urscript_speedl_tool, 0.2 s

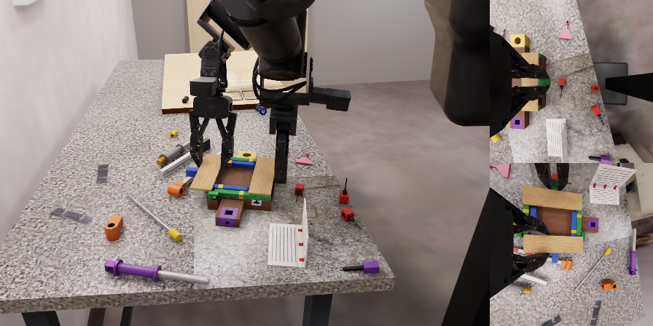R -78 454 815, -5 97 -25, -99 -1 14, 47. L 81 455 767, 0 100 0, -15 0 -99, 16. Camera 499, 0 48 88, 100 0 0

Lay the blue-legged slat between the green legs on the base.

speedl(in_tool([-0.001, -0.062, -0.001, 0.00, 0.00, 0.00]), a=5) # right
rq_move(254) # right
speedl(in_tool([0.001, -0.002, -0.001, 0.00, 0.00, 0.00]), a=5) # left
rq_move(255) # left
